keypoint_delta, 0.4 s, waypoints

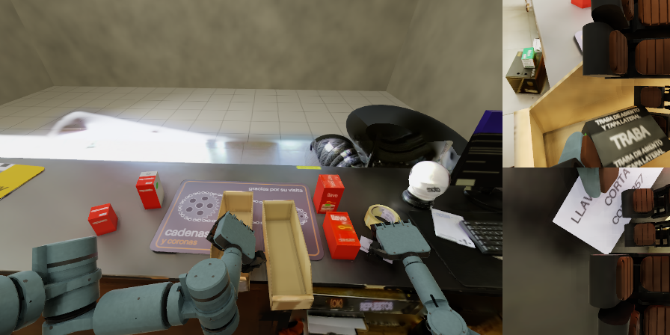R 428 640 430, 17 99 3, -48 11 -87, 20, tips -72 -79 103, -71 -105 107, -51 -121 109, -14 -82 62, 5 -92 53. L -67 578 368, -57 81 -13, -19 2 98, 47, tips -66 75 105, -83 142 115, -56 143 112, -12 83 62, 8 92 53. Base. Camera 646, 0 59 81, 100 0 0

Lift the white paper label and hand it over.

R501500492508498499498500495t500500500i500500500m500501500r500500500l500500500 L501495498506500469494500527t500500500i500500500m501499500r500500499l500500500 B500500500
